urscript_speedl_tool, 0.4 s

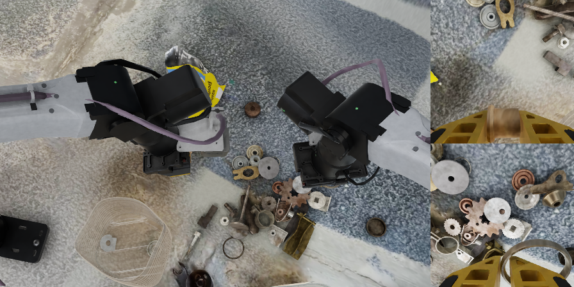R 172 737 213, 1 100 1, 99 -1 13, 5. L -55 734 245, 30 95 -1, 6 -3 -100, 20. Camera 842, 0 94 34, 100 0 0

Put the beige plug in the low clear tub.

speedl(in_tool([0.096, 0.106, 0.021, -0.01, -0.01, -0.46]), a=5) # right
rq_move(255) # right
speedl(in_tool([-0.019, 0.075, -0.120, -0.04, -0.05, 0.08]), a=5) # left
rq_move(255) # left
